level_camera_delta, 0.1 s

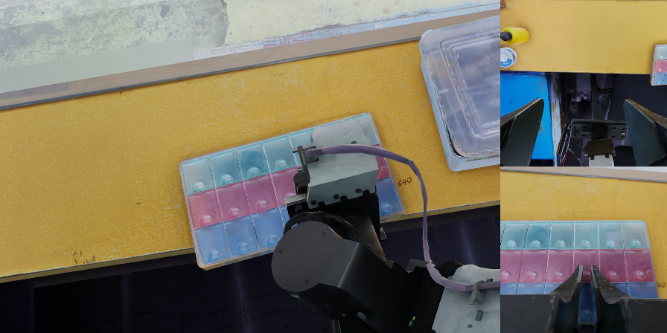R 2 666 255, -22 35 91, 97 0 23, 9. L -343 396 234, -9 87 48, 99 3 14, 87. Camera 712, -10 92 38, 99 10 0

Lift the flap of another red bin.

R503496496477496491494 L500500500
